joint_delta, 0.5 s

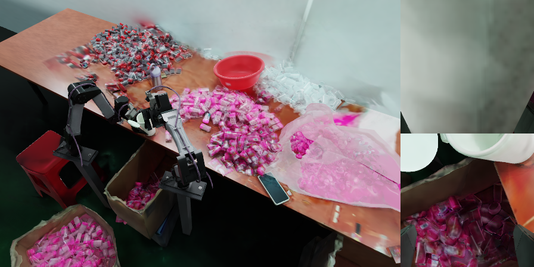R joints 41 53 53 -40 -21 -1, 161 -98 210, 31 73 -60, 82 -53 -22, 69. L joints -32 118 38 67 69 24, 242 -19 53, -20 -98 -8, -96 21 -21, 63. Camera -550 -580 1155, 60 19 -78, 31 -95 0

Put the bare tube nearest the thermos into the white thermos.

R553456200817825620499 L459456413578376728459
